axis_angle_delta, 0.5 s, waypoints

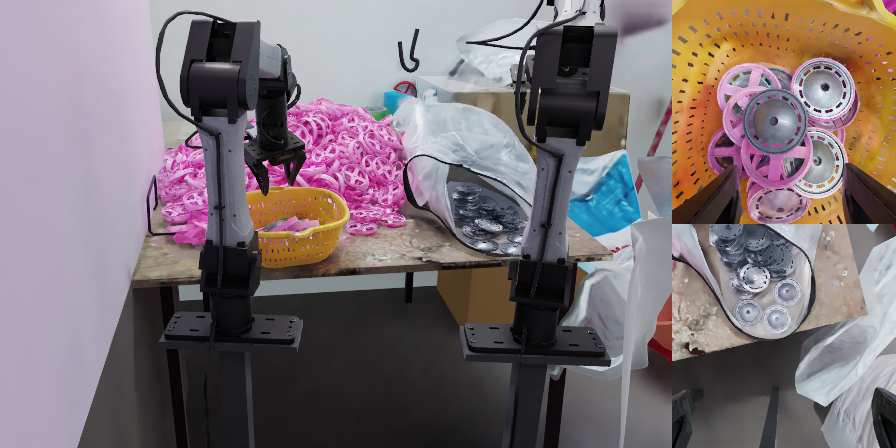R 274 -280 306, 44 -1 -90, -1 -100 1, 98. L 319 205 141, 25 0 -97, 57 -81 15, 55. Camera -869 18 554, 92 6 -38, 6 -100 1

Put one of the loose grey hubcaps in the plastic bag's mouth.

left position: -0.3 -0.5 -1.2; rotation: -0.25 0.71 -0.66 2.4; gripper: 5.4
